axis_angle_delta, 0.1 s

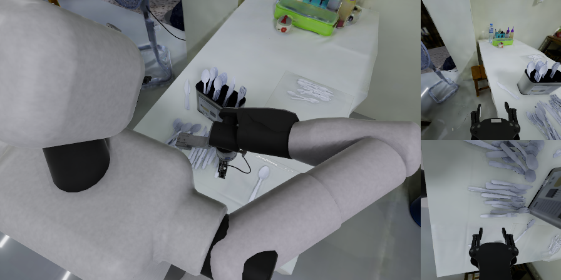R 301 -97 65, 20 2 -98, 97 10 20, 58. L 465 314 146, 77 -24 -59, -28 -96 3, 70. Camera -64 -215 839, 47 22 -85, 43 -90 0

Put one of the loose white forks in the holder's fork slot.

right position: -0.1 0.2 -0.2; rotation: -0.22 0.00 0.98 7.2; gripper: 2.0
